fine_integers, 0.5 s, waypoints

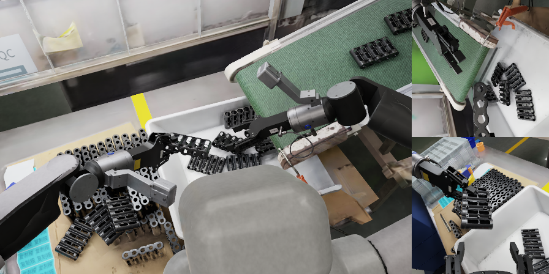R 368 -90 328, 24 81 -54, 82 -47 -34, 70. L 397 58 307, 44 -76 -47, -44 27 -86, 22. Camera -91 101 1037, 55 -14 -82, -25 -97 0
36817,-9033,32792,-20494,-9543,-8161,6965,39707,5847,30720,-9756,23835,-15379,2247

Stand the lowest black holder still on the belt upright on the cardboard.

35709,-11794,33126,-20534,-9391,-8362,7040,35333,16243,27943,-16177,24064,-13089,799
